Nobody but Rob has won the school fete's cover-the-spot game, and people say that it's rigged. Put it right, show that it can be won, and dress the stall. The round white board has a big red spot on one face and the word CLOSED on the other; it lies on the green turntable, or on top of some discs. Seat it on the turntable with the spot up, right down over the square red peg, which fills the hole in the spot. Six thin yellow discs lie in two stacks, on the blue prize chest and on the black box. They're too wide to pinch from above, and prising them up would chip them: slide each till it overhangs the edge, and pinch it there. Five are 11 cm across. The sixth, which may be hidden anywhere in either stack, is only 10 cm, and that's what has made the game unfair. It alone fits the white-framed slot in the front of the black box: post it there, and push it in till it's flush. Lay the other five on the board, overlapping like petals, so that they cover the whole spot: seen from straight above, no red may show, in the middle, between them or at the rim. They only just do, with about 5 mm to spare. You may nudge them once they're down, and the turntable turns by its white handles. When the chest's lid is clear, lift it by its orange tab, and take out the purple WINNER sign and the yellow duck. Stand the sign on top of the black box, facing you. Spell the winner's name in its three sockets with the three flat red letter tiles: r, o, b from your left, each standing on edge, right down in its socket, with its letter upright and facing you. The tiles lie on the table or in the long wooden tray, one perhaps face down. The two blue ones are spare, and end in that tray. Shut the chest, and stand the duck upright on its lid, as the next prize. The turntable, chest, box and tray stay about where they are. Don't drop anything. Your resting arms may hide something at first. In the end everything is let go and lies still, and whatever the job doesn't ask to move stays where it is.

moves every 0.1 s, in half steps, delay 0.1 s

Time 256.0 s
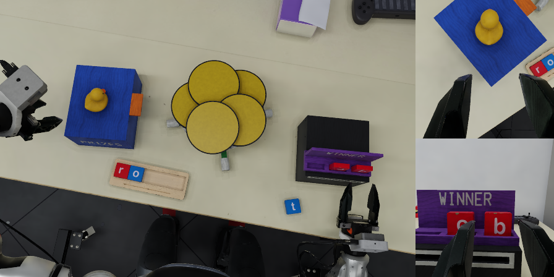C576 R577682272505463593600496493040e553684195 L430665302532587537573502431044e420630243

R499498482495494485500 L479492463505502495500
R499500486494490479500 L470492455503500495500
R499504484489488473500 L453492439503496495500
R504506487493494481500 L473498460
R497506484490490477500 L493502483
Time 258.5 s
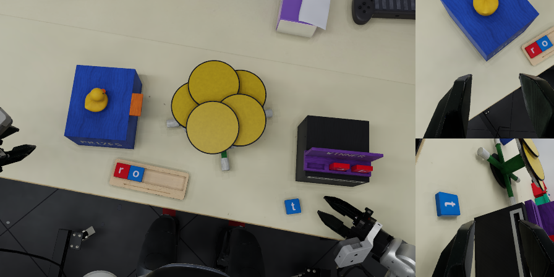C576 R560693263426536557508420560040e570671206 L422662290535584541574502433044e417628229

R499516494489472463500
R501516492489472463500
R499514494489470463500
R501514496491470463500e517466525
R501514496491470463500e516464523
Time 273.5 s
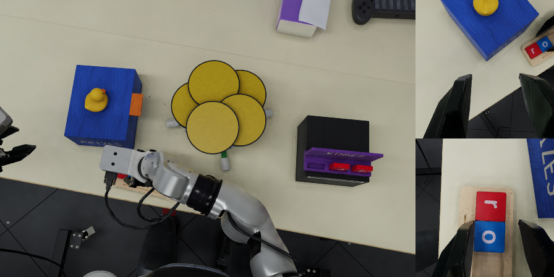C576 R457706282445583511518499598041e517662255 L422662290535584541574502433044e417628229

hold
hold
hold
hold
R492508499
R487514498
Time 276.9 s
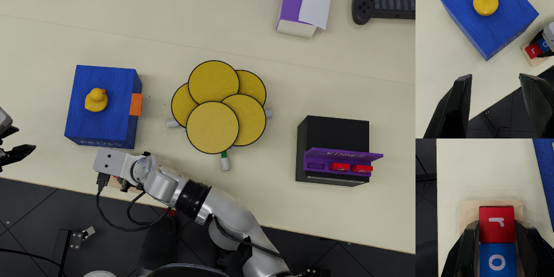C576 R452710282445583513523500597032e512663252 L422662290535584541574502433044e417628229

R496482503
R492484503
R492488501
R492488501
R492488501
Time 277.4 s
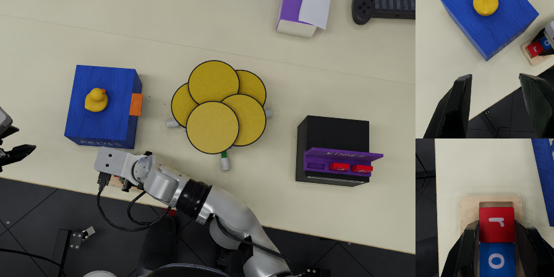C576 R454710282447584513523499597032e512662252 L422662290535584541574502433044e417628229

R492488501
R494490503
R494494501
R496496501
hold
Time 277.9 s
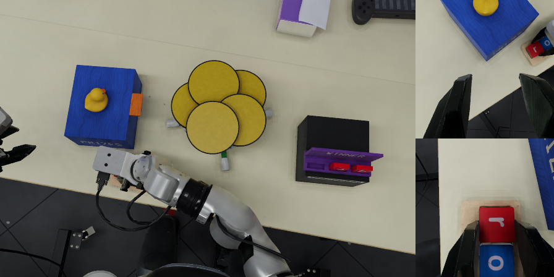C576 R453708282445583513523500597032e513662253 L422662290535584541574502433044e417628229

hold
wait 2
R509488494502494500490
R521474490504486497490
R533476480506472497490
R543488468505460495490
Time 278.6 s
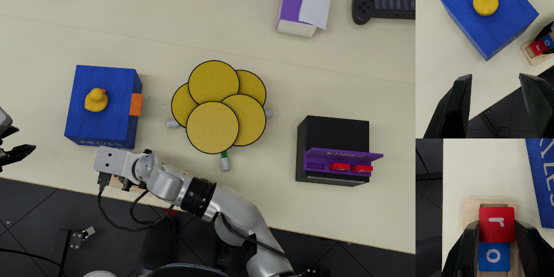C576 R455705282444582512518498598032e516662254 L422662290535584541574502433044e417628229

R547492465507454495490
R544494460507452495490
R544494464507452495490
R547494467507454495490
R545494470509454494490
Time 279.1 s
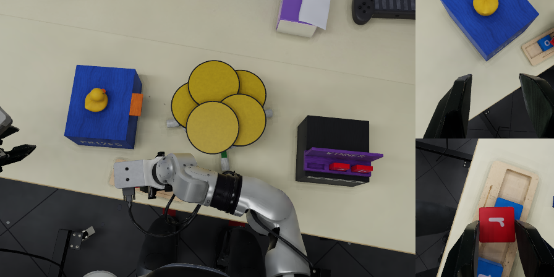C576 R466703276446584498486494599032e529659258 L422662290535584541574502433044e417628229

R545492470509454494490
R546492471509454494490
R548492473509454496490
R548494475511454496490
R548492475511454496490
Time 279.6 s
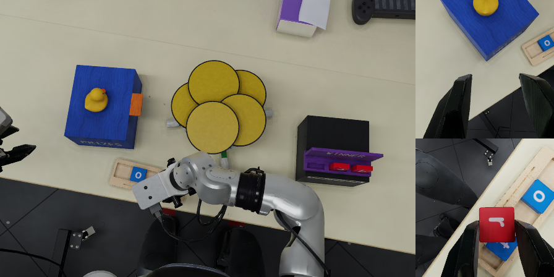C576 R476702269452587485453490588032e539655259 L422662290535584541574502433044e417628229

R547494479511454496490
R550496485509456496490
R563502489505466495490
R576504491499476496490
R577506490497484496490
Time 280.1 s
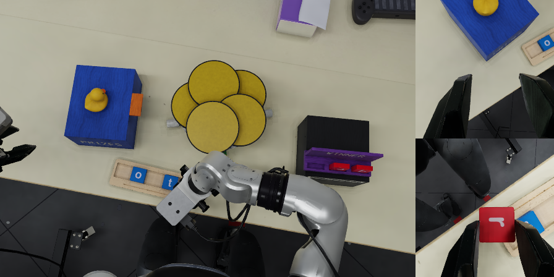C576 R489701264461589476429488569032e548651257 L422662290535584541574502433044e417628229

R576512492493486497490
R579514496493488495490
R582516502493490495490
R563512503495494497490
R562512503495494497490
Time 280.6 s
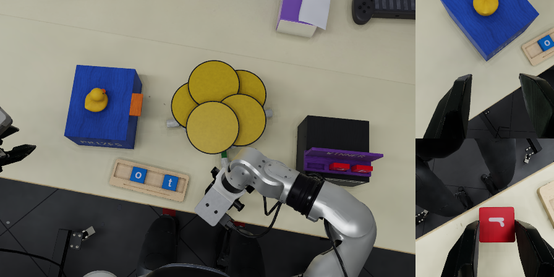C576 R506703263467589467422494562032e558651252 L422662290535584541574502433044e417628229

R562514503495494497490
R562514503495494495490
R551512503497496496490
R543510504497498496490
R539510503
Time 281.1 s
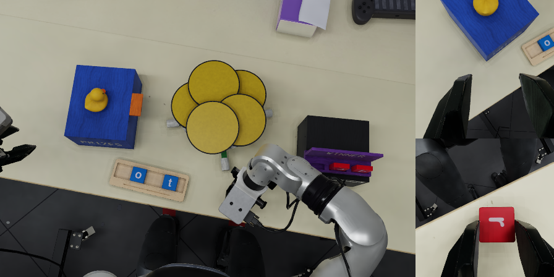C576 R517705263470588463419497558032e562651249 L422662290535584541574502433044e417628229

R525506504
R519512503
R515516503500502498490
R515520503e497496505
R513520504e495494505
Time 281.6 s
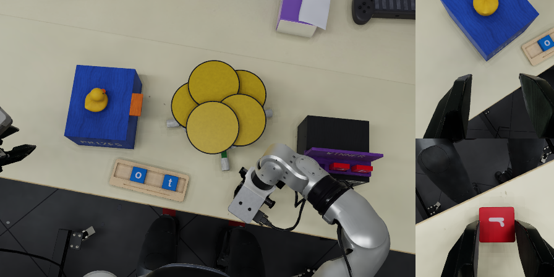C576 R521707263471588462418498557032e563652248 L422662290535584541574502433044e417628229

R513518502499502496490
R508514501
R507508503
R505506503
R505504503500502500517
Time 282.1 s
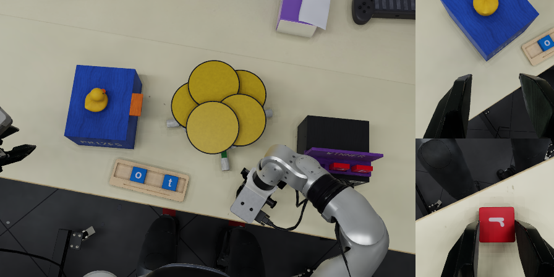C576 R522710263473588461417499556032e562651249 L422662290535584541574502433044e417628229

R505504503500502500517
R507504503500502500512
R506504501
R504502501
hold
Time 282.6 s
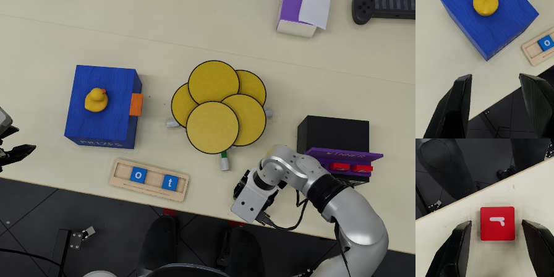C576 R522710263472588461417499556047e562651249 L422662290535584541574502433044e417628229

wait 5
R498480500500506498500
R498460500500512498500
R492460499500526500500
R484472499498536502500
R484484499498542500500
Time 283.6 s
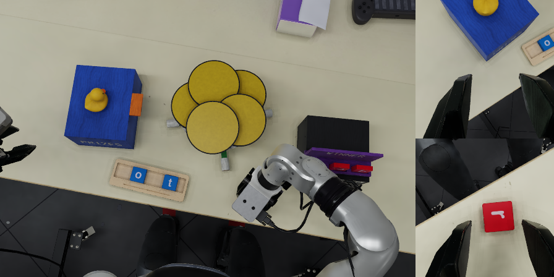C576 R523706263470589465424500566047e565648247 L422662290535584541574502433044e417628229

R486486502500542500500
R488490502500544498500
R490492502500544498500
R490494500500544498500
R492494499500544500500
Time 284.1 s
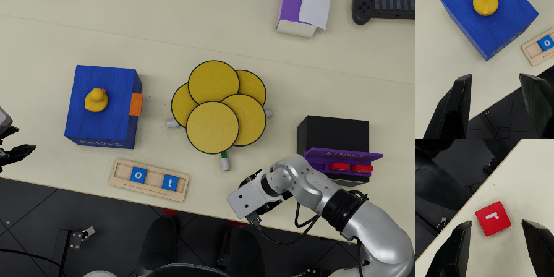C576 R522704264462590477451501587047e569645243 L422662290535584541574502433044e417628229

R492494499500542500500
R492494499500542498500
R493496497498544498500
R493496497498544498500
R496496499498544498500
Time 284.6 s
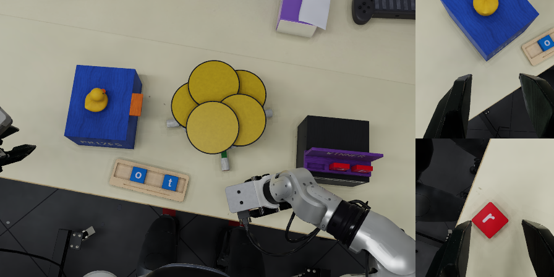C576 R521703265458590492482500598047e571643240 L422662290535584541574502433044e417628229

R495498497498544498500
R497498494498544498500
R497498494498544498500
R497498494497544496500
R497498494497544496500e500524500
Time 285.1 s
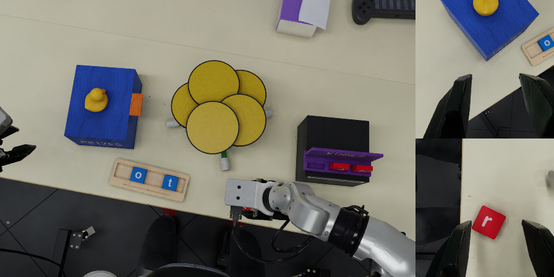C576 R521703265460591507516500599047e571643238 L422662290535584541574502433044e417628229

R497500492496544499500e498526502
R497496494498544498500
R496492499500542498500
R493496493498542498500
R495500493496528501500
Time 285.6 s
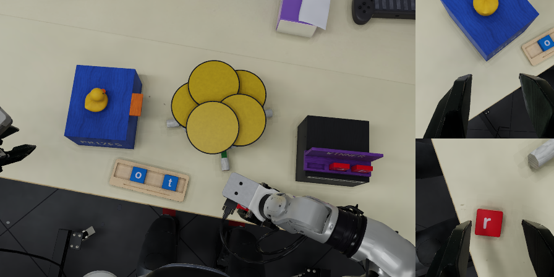C576 R521702266467592521548498588047e571647239 L422662290535584541574502433044e417628229

R494500491494512503500
R495500495
R495500497
R497502496
R497502496
R497500496
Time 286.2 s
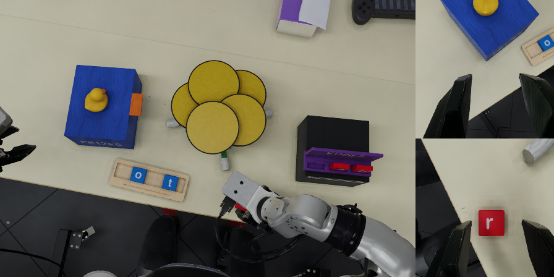C576 R521702265468592522556499583047e571648239 L422662290535584541574502433044e417628229

hold
hold
R498516498
R498530498
R500536502
R503524506
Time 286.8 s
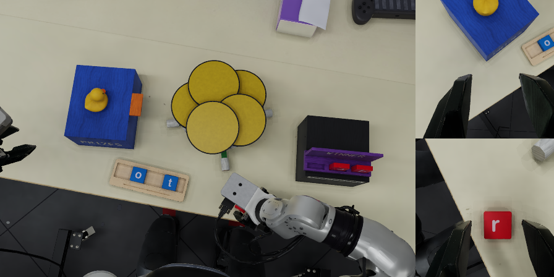C576 R520705264467592521556502583047e571650239 L422662290535584541574502433044e417628229

R503518504
R500518502
R500520500
R500520502
R502520502502500498500
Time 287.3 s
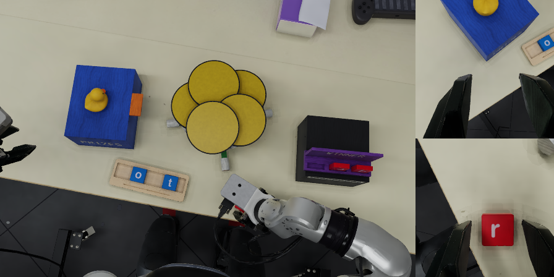C576 R520709264467592521556501583047e571653238 L422662290535584541574502433044e417628229

R500520502
R500516500
R502508502
R502504502
hold
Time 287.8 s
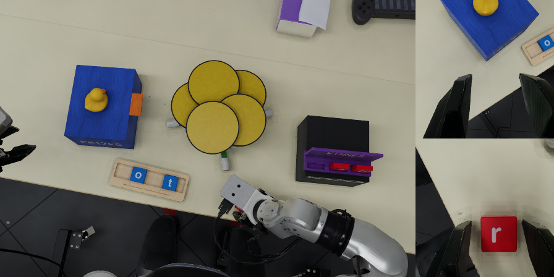C576 R520712264468592521557501582047e570654238 L422662290535584541574502433044e417628229

hold
R502502500502500498476
R500502500502500498476
R500502498500500500487
R499502496500498500493
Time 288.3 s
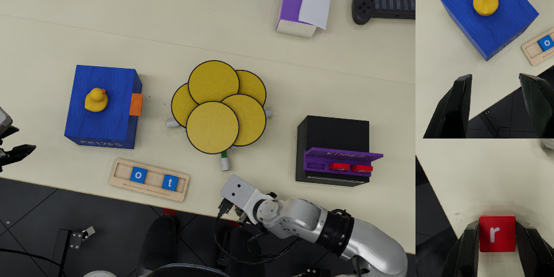C576 R520712265469592523557499582031e570654238 L422662290535584541574502433044e417628229

R499502496498498500493
R502502498500500498493
hold
hold
hold
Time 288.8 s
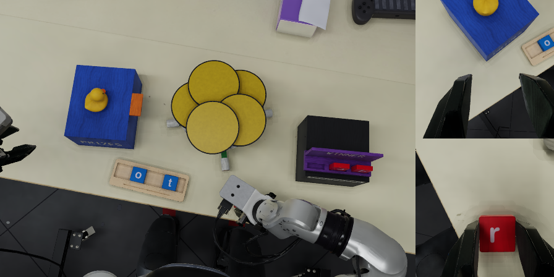C576 R520712264468592523556499583031e570654238 L422662290535584541574502433044e417628229

hold
R504474501501502504490
R505448505503502506490
R502444512512506520490
R495454517520508535490
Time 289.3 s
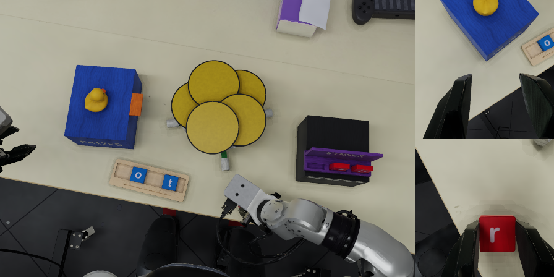C576 R522708264468592523558499582031e572652236 L422662290535584541574502433044e417628229

R502466520525512540490
R503464528532512541490
R504464524532514541490
R506466521531516539490
R507466519531518539490
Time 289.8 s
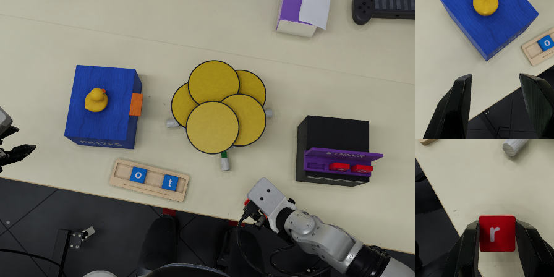C576 R525705265450577539568507573031e578647221 L422662290535584541574502433044e417628229

R511466516529520539490
R521466515529520537490
R524466512527520538490
R528466511532522529490
R528466509534524522490
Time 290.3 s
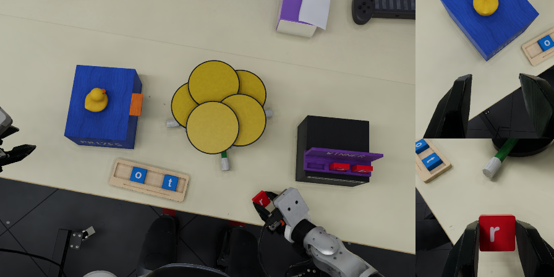C576 R530700267441553561577515562031e578645211 L422662290535584541574502433044e417628229

R528466507539526513490
R526468508540526509490
R523468506540526507490
R527468503540528505490
R529468501540528505490
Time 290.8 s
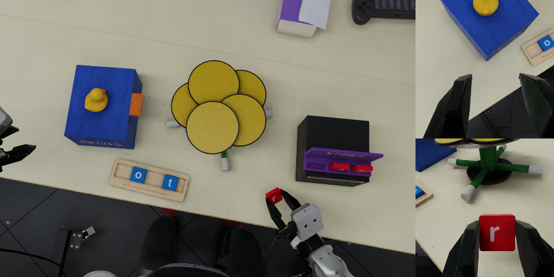C576 R536696268453530583588508547031e578649207 L422662290535584541574502433044e417628229

R529466501540528505490
R529464503540526505490
R531464501539526503490
R530466499537528503490e482544469
R530466499537528503490e478546467
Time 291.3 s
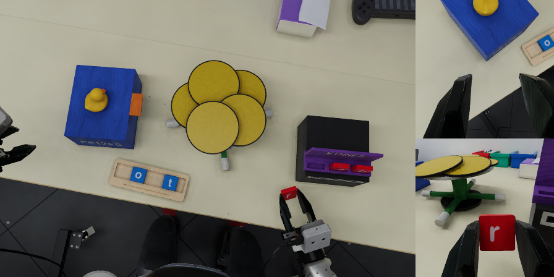C576 R544690269474504597597502526031e576658203 L422662290535584541574502433044e417628229

R533464500539528503490
R533462502541526501490
R528468499539526503490
R526470499537526503490
R530466519533524500490
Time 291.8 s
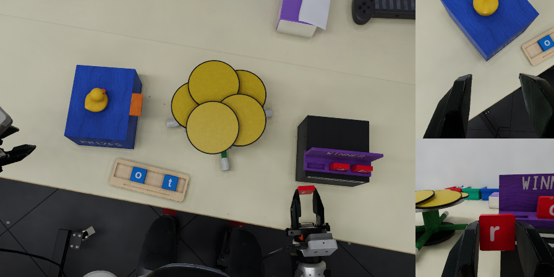C576 R550685270496479598600501505031e570668198 L422662290535584541574502433044e417628229

R535458538528522495490
R526470542517514495490
R514490532508508499490
R508502523
R505502519
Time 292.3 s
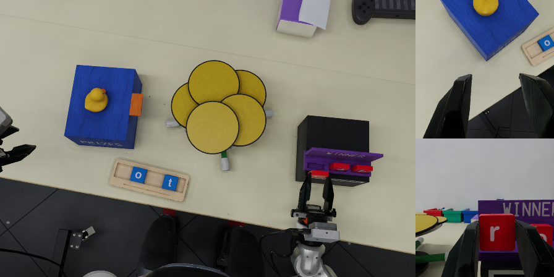C576 R556679278509462592599500490031e567675202 L422662290535584541574502433044e417628229

R503502516
R501502516
R501502516502500500490
R501502516
R500502510
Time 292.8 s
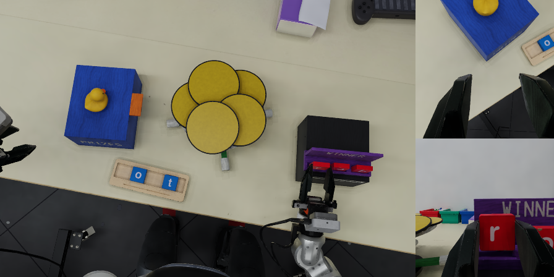C576 R557680282510461592599499489031e566676205 L422662290535584541574502433044e417628229

hold
hold
R498496500
R498496498
R498496498
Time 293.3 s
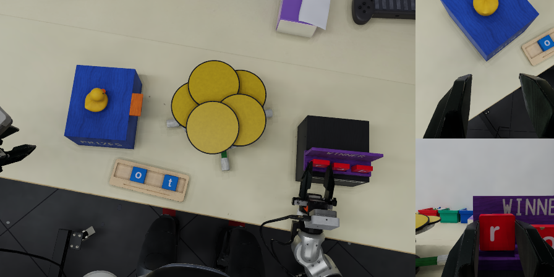C576 R557680283510462592599499489031e566677206 L422662290535584541574502433044e417628229

R498496498
hold
hold
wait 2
R502504500
R502508498
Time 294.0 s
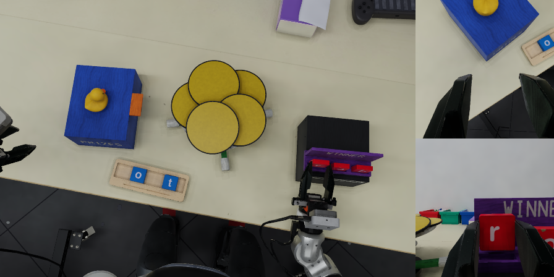C576 R557680283510461591599500489031e566677206 L422662290535584541574502433044e417628229

R504508497
R502506500
R500508500
R500512500
R500512500
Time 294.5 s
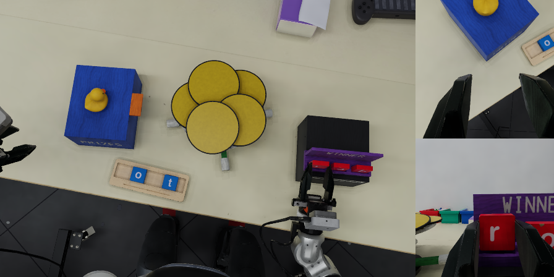C576 R557681282510461592599500489031e565677206 L422662290535584541574502433044e417628229

R500512500
R500508500
R500504500
hold
hold
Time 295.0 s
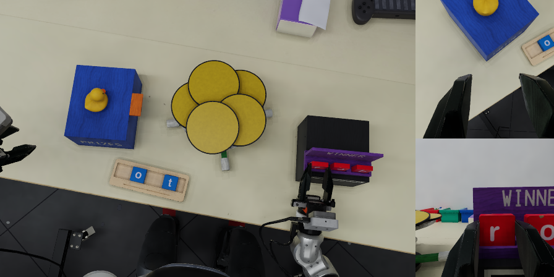C576 R557683282510461591599500489031e564678207 L422662290535584541574502433044e417628229

R498502502500500500514
R498502502500500500509
R500502502500500500505
hold
hold
